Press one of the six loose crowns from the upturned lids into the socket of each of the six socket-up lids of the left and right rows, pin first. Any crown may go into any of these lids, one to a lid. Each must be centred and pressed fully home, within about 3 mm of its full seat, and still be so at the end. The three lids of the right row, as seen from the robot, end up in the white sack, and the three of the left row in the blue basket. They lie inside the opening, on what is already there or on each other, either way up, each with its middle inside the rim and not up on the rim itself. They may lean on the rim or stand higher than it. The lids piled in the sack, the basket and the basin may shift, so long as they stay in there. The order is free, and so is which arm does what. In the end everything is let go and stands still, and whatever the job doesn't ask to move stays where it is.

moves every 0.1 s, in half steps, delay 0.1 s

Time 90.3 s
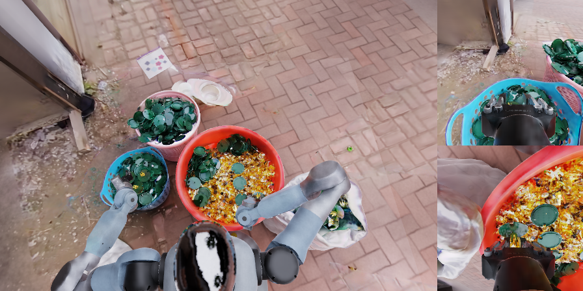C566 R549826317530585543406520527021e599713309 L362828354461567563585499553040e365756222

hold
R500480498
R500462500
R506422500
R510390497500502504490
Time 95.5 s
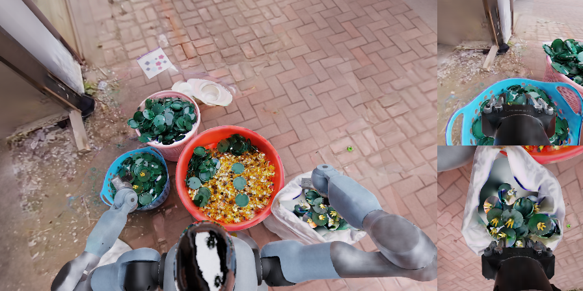C566 R620781303539592490522501598039e601646249 L362828354461567563585499553040e365756222

R494428500
R496454504e455468485
R496480502e468478502
R502494500
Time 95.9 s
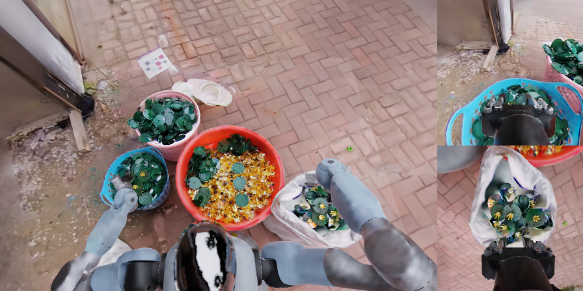C566 R619768303539592491522501598039e592638242 L362828354461567563585499553040e365756222

R498502498
hold
hold
hold
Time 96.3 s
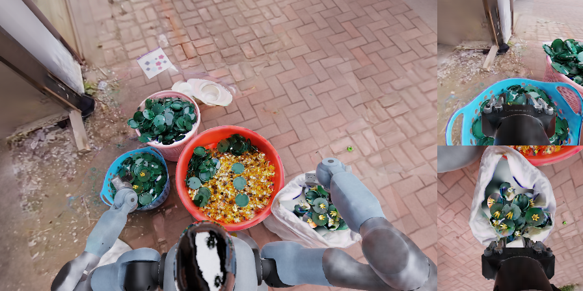C566 R619767303539591491522501598039e591637243 L362828354461567563585499553040e365756222

hold
hold
hold
hold
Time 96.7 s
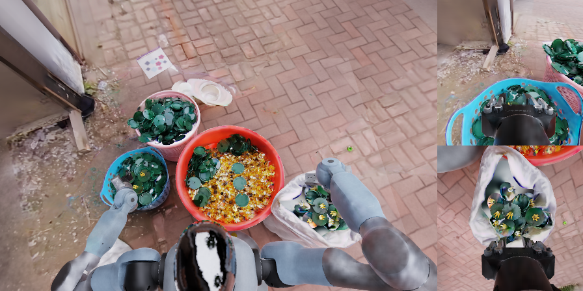C566 R619768303539591490522501598039e591637243 L362828354461567563585499553040e365756222

hold
hold
hold
hold
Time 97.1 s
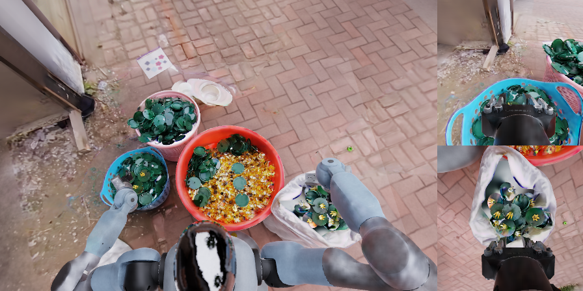C566 R619768303539591490522501598039e591637243 L362828354461567563585499553040e365756222

done
